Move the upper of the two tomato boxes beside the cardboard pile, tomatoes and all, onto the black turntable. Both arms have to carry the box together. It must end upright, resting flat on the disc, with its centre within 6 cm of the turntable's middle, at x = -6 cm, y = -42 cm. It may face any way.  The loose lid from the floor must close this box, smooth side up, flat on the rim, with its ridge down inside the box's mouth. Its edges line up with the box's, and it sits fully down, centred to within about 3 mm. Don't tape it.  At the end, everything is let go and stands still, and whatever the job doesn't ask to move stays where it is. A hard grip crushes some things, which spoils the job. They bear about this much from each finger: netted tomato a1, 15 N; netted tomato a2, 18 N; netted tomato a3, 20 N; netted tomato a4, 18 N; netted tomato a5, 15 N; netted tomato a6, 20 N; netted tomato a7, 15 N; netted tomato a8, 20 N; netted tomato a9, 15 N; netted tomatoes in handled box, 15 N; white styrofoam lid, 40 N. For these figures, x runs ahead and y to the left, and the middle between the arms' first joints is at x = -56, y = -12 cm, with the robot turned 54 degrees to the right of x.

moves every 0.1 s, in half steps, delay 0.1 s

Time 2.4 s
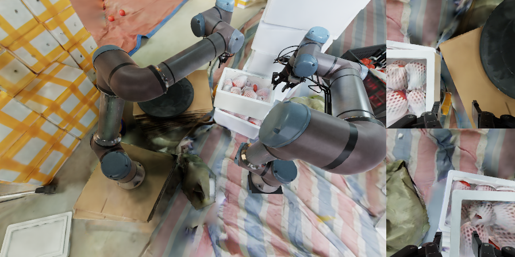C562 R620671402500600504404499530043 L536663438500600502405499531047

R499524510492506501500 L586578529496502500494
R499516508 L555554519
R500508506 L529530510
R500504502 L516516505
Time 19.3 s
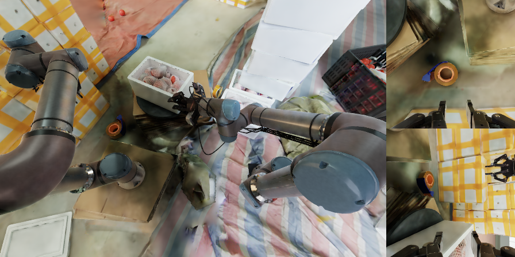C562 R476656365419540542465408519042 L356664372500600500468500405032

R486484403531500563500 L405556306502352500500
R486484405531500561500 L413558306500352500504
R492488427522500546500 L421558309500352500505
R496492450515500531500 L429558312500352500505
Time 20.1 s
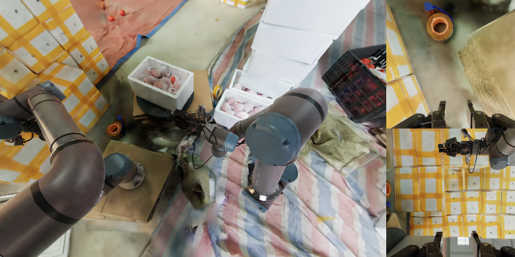C562 R473654350411501546500400501042 L336677326500600500579500438032

L477556310500350500500
L487556310500350500500
L497558311500352500500
L505560310500352500500
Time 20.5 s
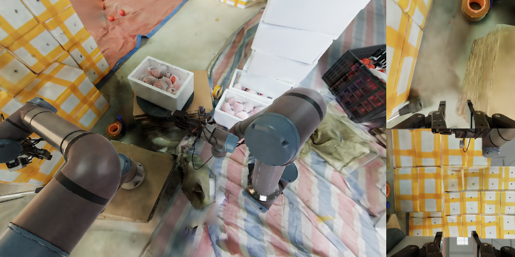C562 R473654349411500546500400501042 L333684303500600500600500496032

L513560310500352500500
L522560309500352500500
L522566305500352500500
L520570301500354500500
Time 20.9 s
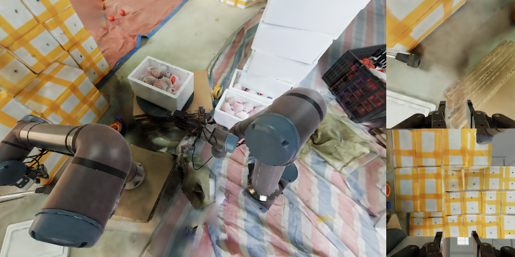C562 R473654349411501546500400501042 L334691281500600500583500555032

L500580297500364500500
L481588296500376500500
L452596299500394500500
L428600301500410502500
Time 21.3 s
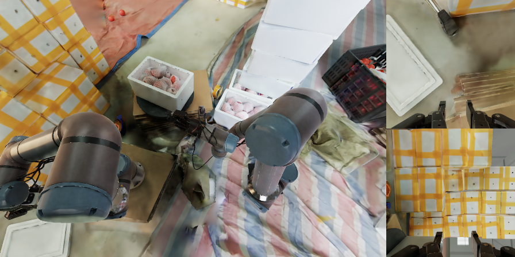C562 R473654349411501546500400501042 L334700257501600500540500592032

L407604308500426502500
L393608315500438502500
L382610320500448500500
L376612323500454500500
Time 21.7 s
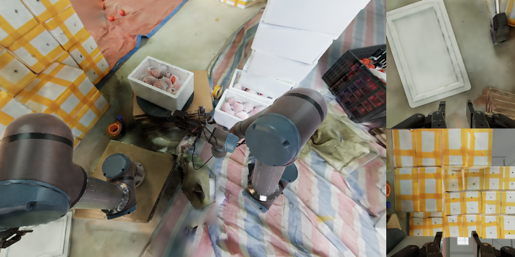C562 R473654349411501546500400501042 L324712234500600500508500600032

L374612327500460500500
L371612331500462500500
L384600350500466500500
L398588367500470500500
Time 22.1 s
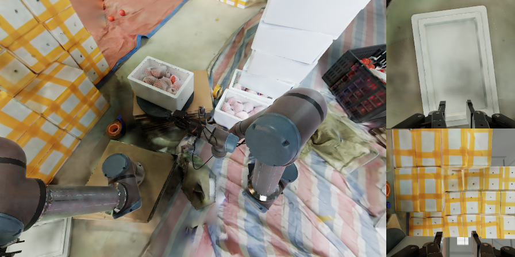C562 R473654349411500546500400501042 L309725214500600500490500599032

L427564406500480500500
L455542438500486500500
L475524466500492500500
L487514483
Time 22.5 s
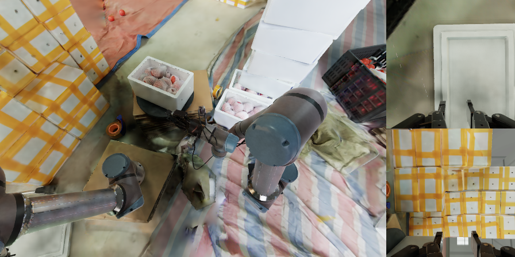C562 R473654349411500546500400501042 L299733201500600500480500598032

L495508492
L497504494
L498502496
hold
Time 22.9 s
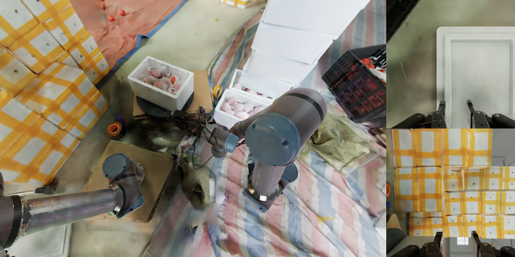C562 R473654349411500546500400501042 L298734200500600500479500598032

hold
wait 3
L500524496
L501548490
L501584482
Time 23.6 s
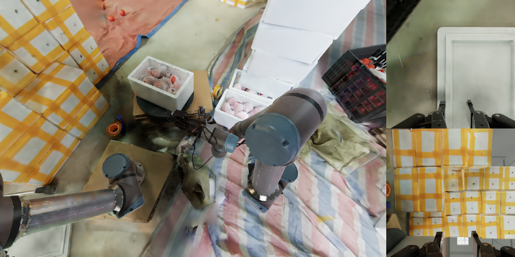C562 R473654349411500546500400501042 L298735199500600500479500598032

L502614476
L502620480
L501618486
L501594490
